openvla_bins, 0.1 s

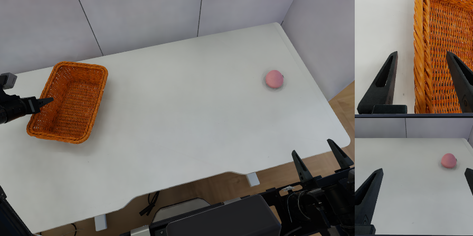R 334 79 573, -30 -86 42, 95 -26 15, 97. L -445 -59 777, 32 -33 89, 93 -6 -36, 60. Camera 757, 0 -42 -91

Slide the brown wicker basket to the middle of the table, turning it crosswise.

128 128 128 128 128 128 255 129 127 130 128 128 128 158
